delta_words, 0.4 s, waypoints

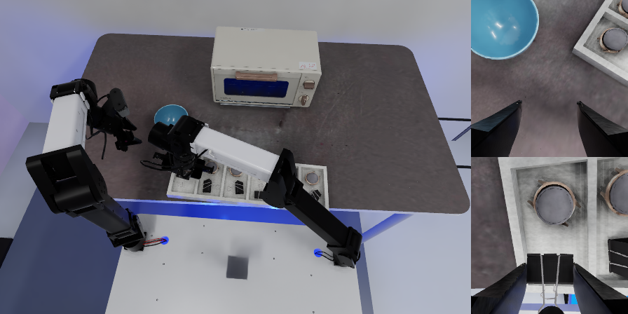R -147 784 383, -15 99 6, 96 16 -21, 41. L -292 718 478, 42 88 21, 44 1 -90, 49. Camera 857, 1 87 49, 100 -2 0

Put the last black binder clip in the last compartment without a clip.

R left 3 down 43 tipaway 1 tipleft 3 close 11 L right 0 open 1
